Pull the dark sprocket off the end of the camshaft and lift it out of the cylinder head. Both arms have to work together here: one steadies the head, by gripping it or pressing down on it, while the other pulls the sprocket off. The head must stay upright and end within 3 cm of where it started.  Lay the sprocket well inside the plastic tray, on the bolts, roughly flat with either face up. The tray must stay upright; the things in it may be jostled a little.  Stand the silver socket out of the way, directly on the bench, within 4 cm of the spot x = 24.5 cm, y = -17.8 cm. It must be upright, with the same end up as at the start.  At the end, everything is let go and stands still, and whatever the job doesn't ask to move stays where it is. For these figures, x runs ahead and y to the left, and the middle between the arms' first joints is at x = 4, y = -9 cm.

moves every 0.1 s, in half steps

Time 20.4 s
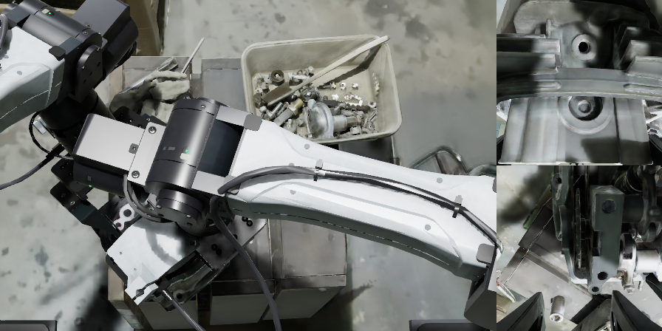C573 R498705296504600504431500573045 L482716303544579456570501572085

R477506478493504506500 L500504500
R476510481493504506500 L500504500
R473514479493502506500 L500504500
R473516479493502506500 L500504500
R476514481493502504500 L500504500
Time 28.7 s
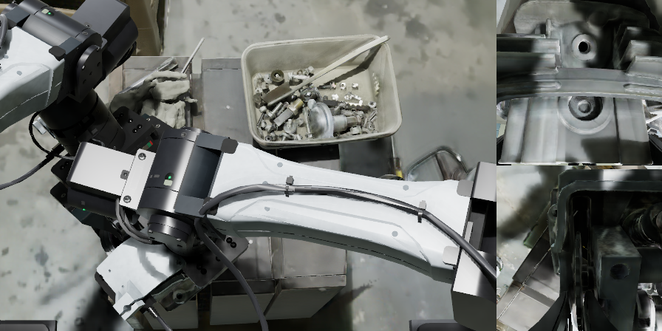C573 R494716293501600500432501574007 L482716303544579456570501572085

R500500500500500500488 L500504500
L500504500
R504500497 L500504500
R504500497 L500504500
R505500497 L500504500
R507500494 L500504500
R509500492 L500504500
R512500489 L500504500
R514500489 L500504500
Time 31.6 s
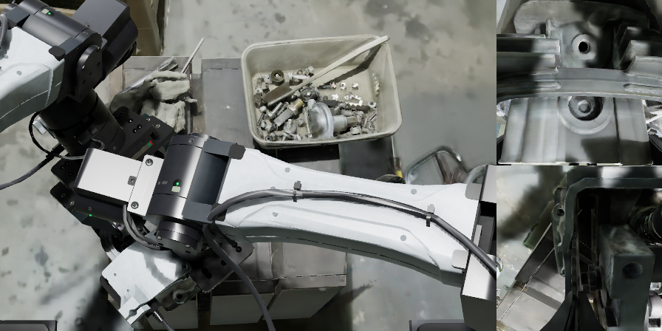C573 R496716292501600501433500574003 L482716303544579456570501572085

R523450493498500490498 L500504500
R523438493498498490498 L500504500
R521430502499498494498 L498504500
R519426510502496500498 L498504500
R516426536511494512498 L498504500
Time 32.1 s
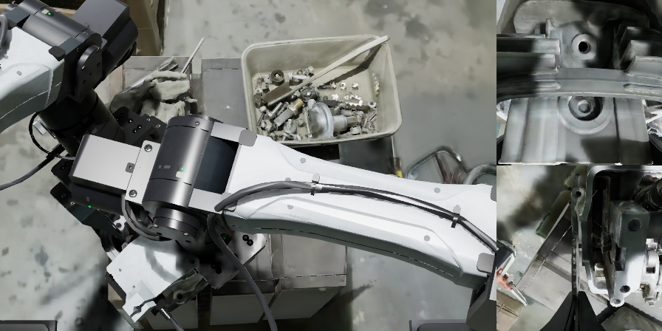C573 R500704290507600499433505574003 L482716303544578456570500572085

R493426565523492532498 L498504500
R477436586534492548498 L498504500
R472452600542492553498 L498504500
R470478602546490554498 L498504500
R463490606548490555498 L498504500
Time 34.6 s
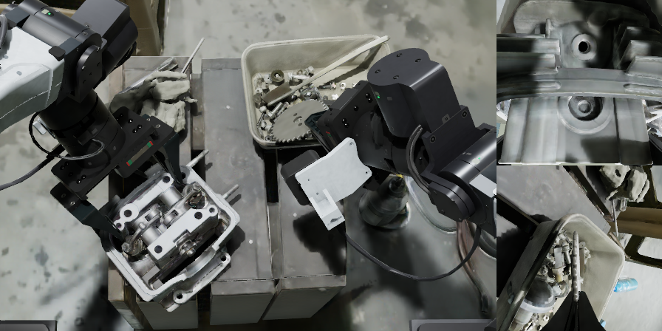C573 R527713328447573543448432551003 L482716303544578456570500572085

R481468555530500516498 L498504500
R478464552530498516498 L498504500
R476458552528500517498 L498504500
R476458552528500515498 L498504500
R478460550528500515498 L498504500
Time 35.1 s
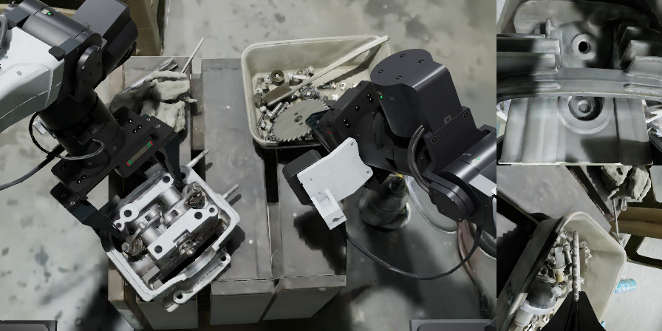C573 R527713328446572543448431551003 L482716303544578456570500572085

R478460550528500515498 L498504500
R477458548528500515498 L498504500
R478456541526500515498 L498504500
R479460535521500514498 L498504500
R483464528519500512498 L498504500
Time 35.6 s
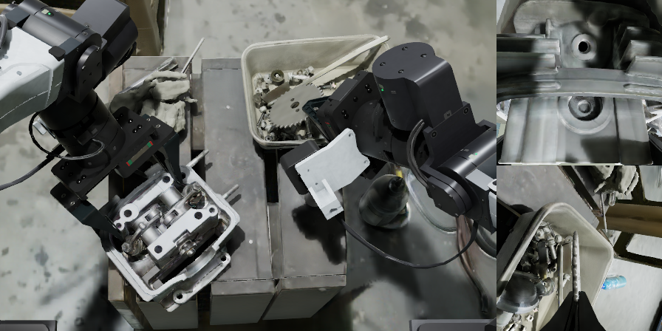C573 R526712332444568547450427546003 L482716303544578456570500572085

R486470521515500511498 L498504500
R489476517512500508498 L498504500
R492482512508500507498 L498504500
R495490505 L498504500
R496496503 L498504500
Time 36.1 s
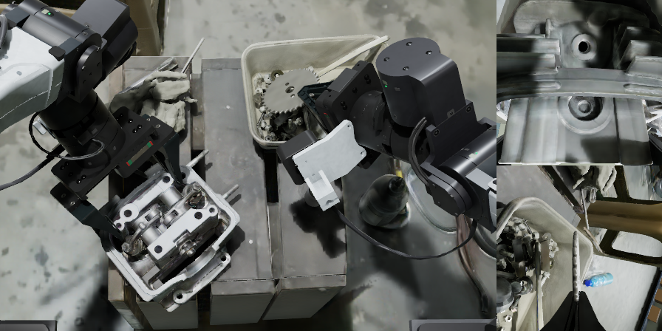C573 R524708335441563551453422542003 L482716303544578456570500572085

L498504500
L498504500
L498504500
L498504500
L498504500
L498504500
L498504500
R498514502500500500498 L498504500
R498528509503500504498 L498504500
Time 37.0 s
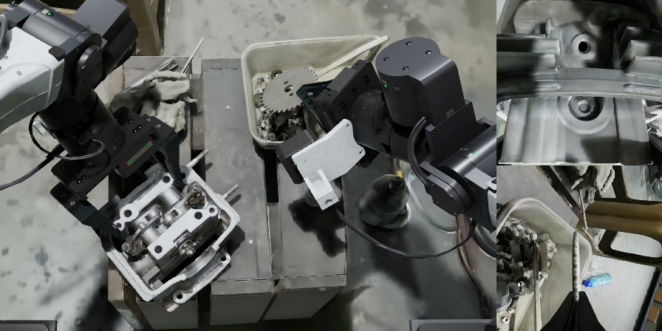C573 R524709335441563551453422541003 L482716303544578456570500572085

R500540508502500502498 L498504500
R502540508 L498504500
R500524510504502501498 L498504500
R499512513505500503498 L498504500
R498504511 L498504500
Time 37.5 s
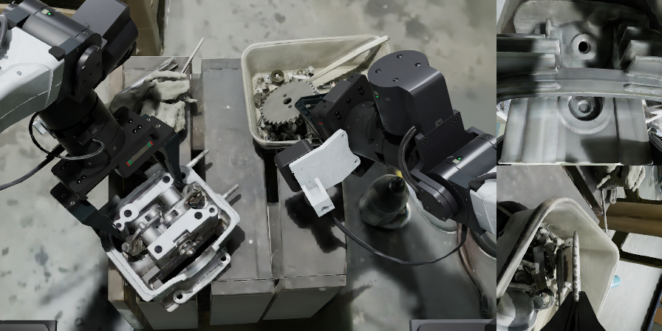C573 R525718335442564550452423543003 L482716303544578456570500572085

R498506511 L498504500
R499510506 L498504500
R499514506 L498504500
R501514506 L498504500
R499512506 L498504500
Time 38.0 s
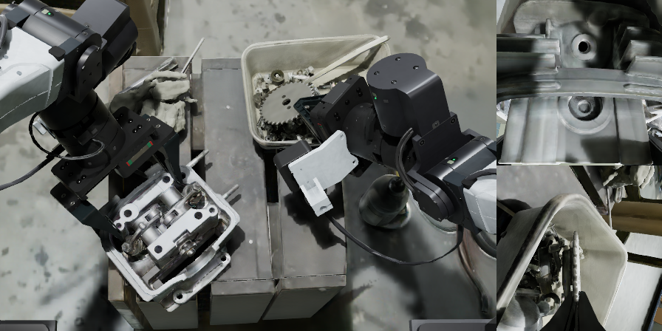C573 R525721336441564550453423543003 L482716303544578456570500572085

R499506506 L498504500
R503506504 L498504500
R504504501 L498504500
R504504499 L498504500
R504504499 L498504500
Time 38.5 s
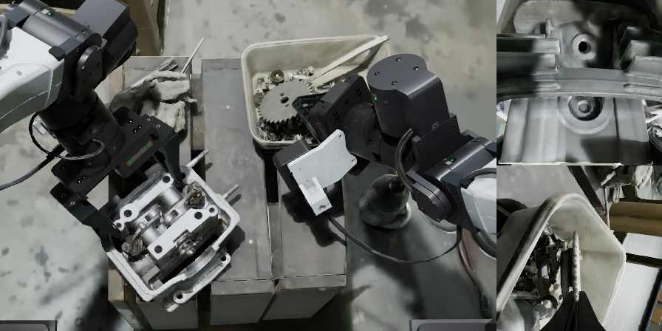C573 R524721336441562551454422542003 L482716303544578456570500572085

R504504499 L498504500
R504504499 L498504500
R504504499 L498504500
R504504501 L498504500
R504504499 L498504500
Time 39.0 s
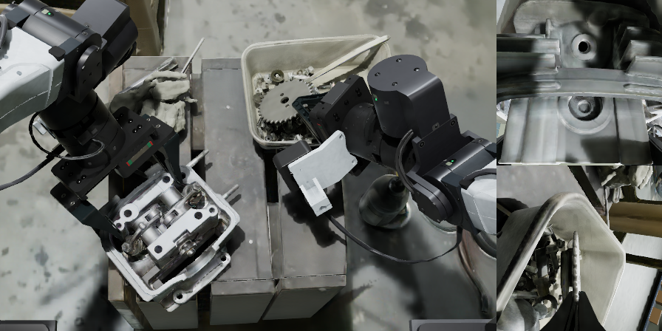C573 R524721336440562551453422541003 L482716303544578456570500572085

R502502500 L498504500
L498504500
R502504500 L498504500
R502502500500502498529 L498504500500502500514
R502502500498502498529 L498504500500500500514
R502502500498502498521 L498502500500500500510
L501496504
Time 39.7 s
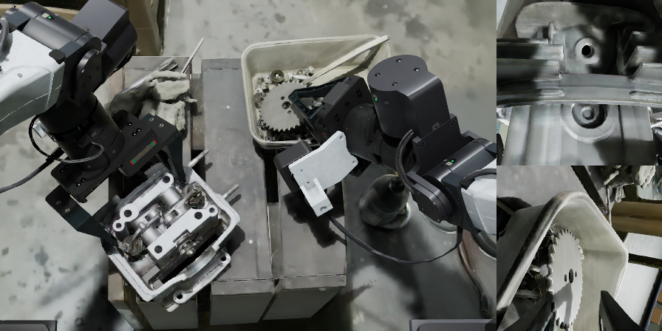C573 R525721336441563551453422542031 L482717302544578456570501572098

L501496504
L501496504
L501496504
R513502485495500497500 L494482511
R528506468491498494500 L485468517
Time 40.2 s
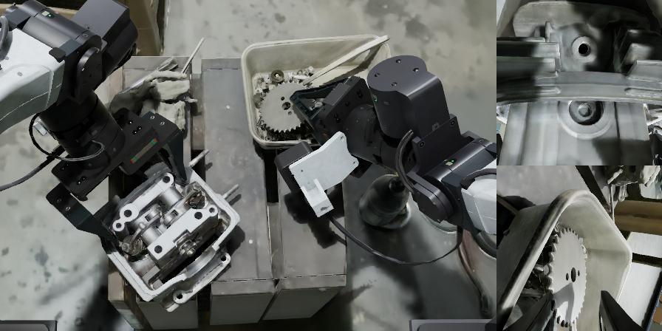C573 R525722336442564550453423543031 L482716304545578457570499571098

R538490455488498492500 L474454522503502504500
R544478446484498491500 L463450518502502508500
R539448451489496494500 L450442515508502517500
R536426456491496496500 L437432511513502524500
R519428474498494498500 L443444502513502522500
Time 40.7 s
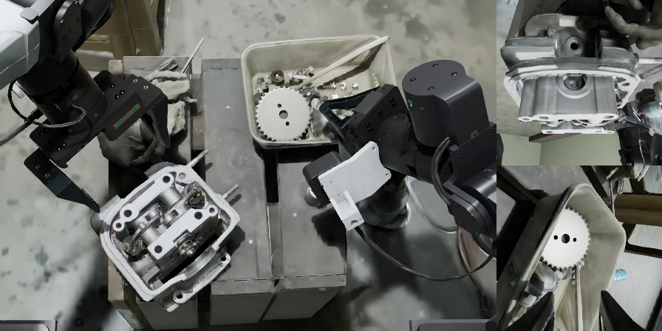C573 R533712330444566550452425546031 L477706310541583462570498571098

R507446484500494502500 L454458493510502516500
R501476487498494500500 L467476488503502514500
R500486490498494500500 L474486491500500510500
R497476496503494504500 L479486496504500507500
R494464501508494507500 L481484498504500507500
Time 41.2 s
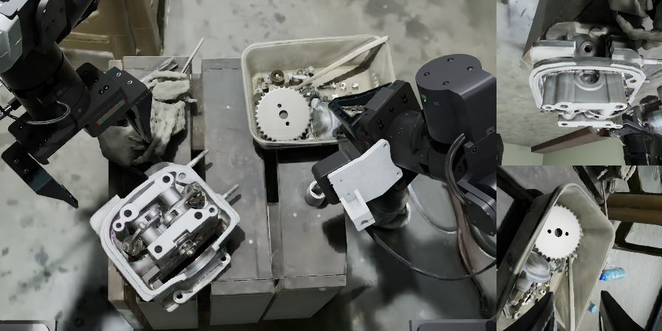C573 R534708329445567550452426547031 L472703309535586464571501571098

R493460504509494506500 L484482499505500505500
R491460504509494506500 L484482501505500505500
R491466504508494507500 L485484499505500503500
R492472502507494505500 L487486497
R494476499505494505500 L489488496
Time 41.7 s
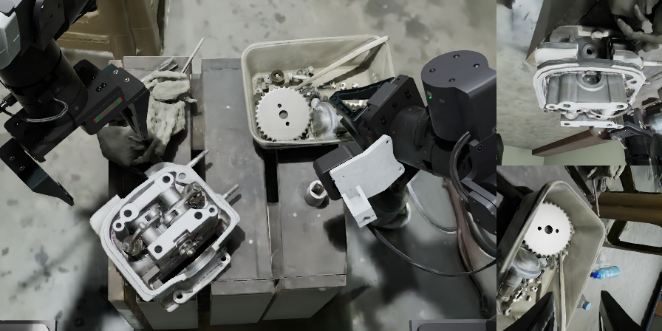C573 R534706329444565551453424545031 L472702310534587465571501571098

R492476500505494505500 L489488498
R492478500505494505500 L489488498
R492478500505494505500 L491490498
R494480499505494503500 L496494499
R496486499
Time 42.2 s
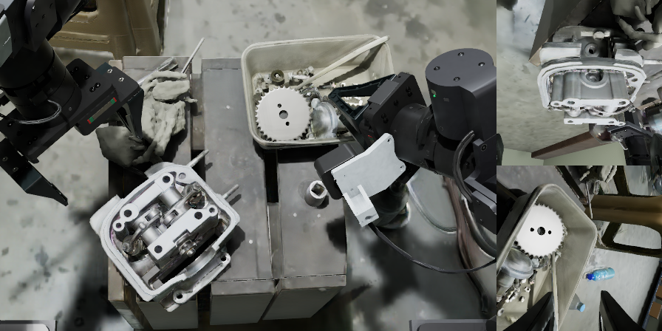C573 R533703329442563551453422542031 L470700309534588466571500571098

R498494498
hold
hold
hold
hold
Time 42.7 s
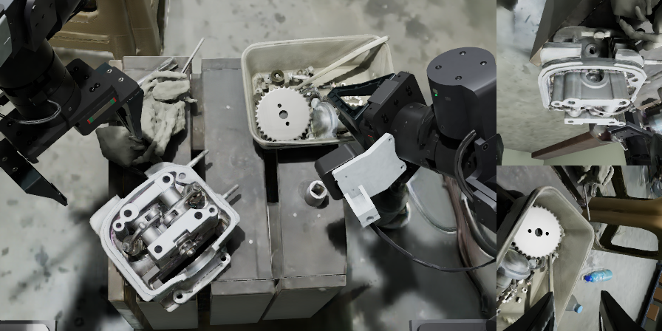C573 R533702329441563551453422542031 L470700309533588466571500571098

hold
hold
hold
hold
hold
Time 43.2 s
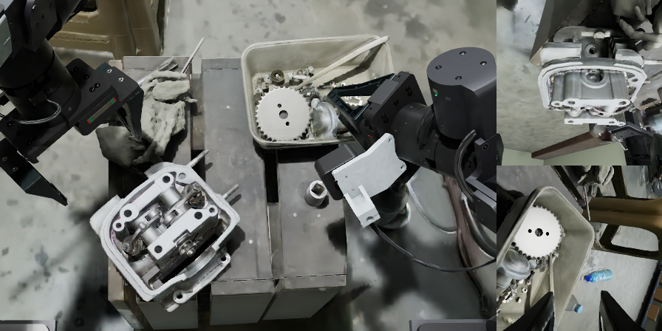C573 R533702329441563551453422542031 L470700309533588466571500571098

hold
hold
hold
hold
hold
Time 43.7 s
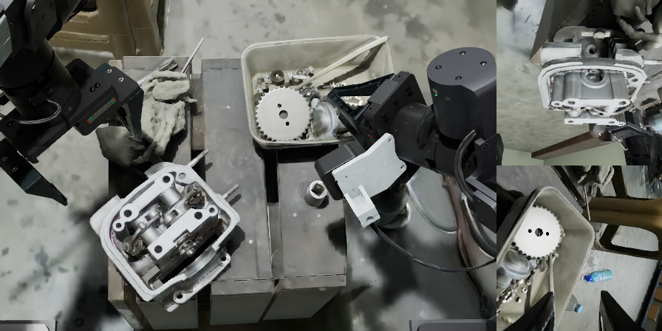C573 R533702329441563551453422542031 L470700309533588466571500571098

done
